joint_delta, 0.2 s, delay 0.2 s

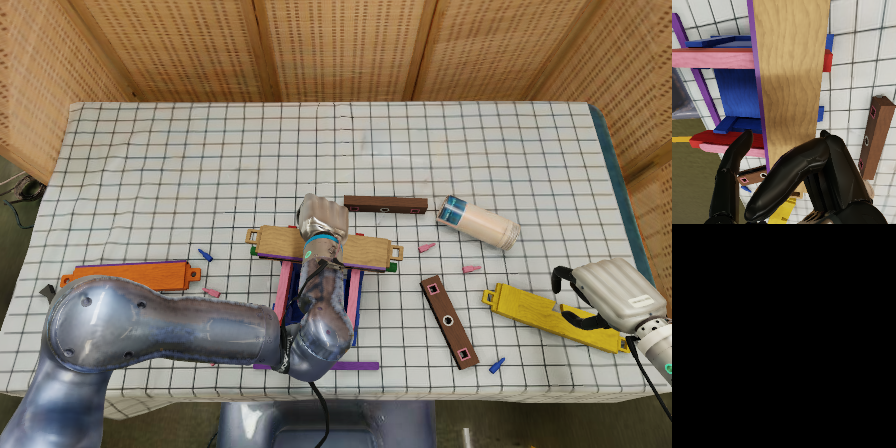R joints 20 -37 3 -102 -93 51 12, 330 -394 202, -9 49 -87, 98 20 1, 29, tips -22 99 109, -40 124 135, -40 85 90, -52 87 72, -66 87 59. L joints -106 -91 -23 -83 -44 69 84, 439 -2 167, -17 -15 -97, 98 -13 -15, 70, tips 20 86 124, 38 143 139, 33 85 81, 45 87 64, 61 89 53. Camera 204 -32 850, 37 1 -93, 1 -100 -1

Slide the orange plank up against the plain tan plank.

R500500500500500500500505t500500500i500499500 L524562497426501507495507t500500500i500500500
